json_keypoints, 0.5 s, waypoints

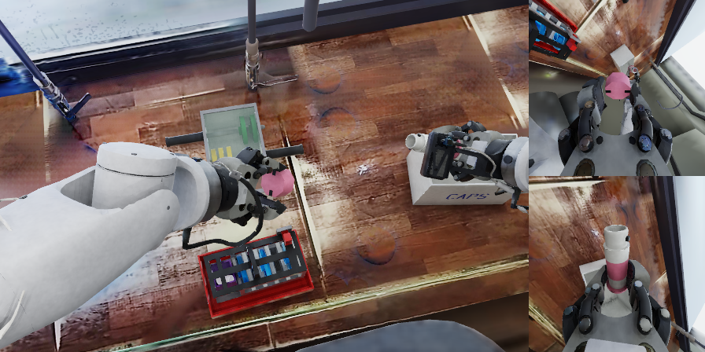R 476 -337 168, 61 35 -72, 79 -35 50, 33. L 424 -28 282, 21 -66 -73, 78 -34 53, 41. Camera 188 38 898, 37 -8 -92, -21 -98 0
{"right": {"points": [403.1, -378.6, 253.5, 455.0, -327.6, 154.5, 496.7, -346.1, 180.9]}, "left": {"points": [399.3, 51.1, 368.7, 448.1, -38.0, 297.9, 400.4, -17.2, 265.5]}}

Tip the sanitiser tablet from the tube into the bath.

{"right": {"points": [400.0, -433.8, 243.3, 477.6, -410.7, 154.1, 491.3, -419.2, 166.0]}, "left": {"points": [399.2, 50.5, 369.2, 431.9, -31.7, 287.4, 416.4, -24.9, 276.8]}}
